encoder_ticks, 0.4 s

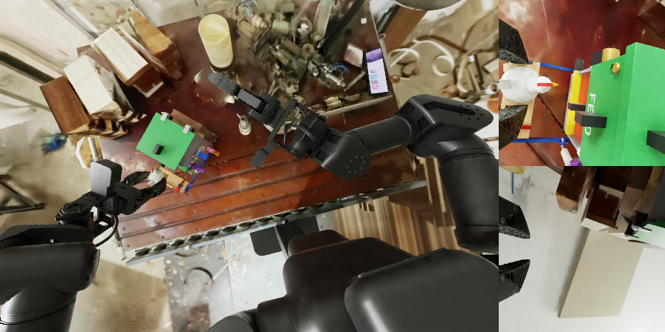R joints -65 -26 86 -121 57 44 27, 509 167 320, 73 68 -4, -17 24 95, 28. L joints -56 111 -60 -123 66 50 -32, 334 462 133, 31 -21 -93, -59 -81 -1, 48. Camera 288 136 700, 1 1 -100, -25 -97 -1
1305,1750,3026,666,2695,2552,2355,28,1407,3314,1362,647,2798,2612,1683,48

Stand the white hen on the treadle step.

1305,1750,3026,666,2695,2552,2355,30,1433,3312,1360,631,2719,2555,1612,3
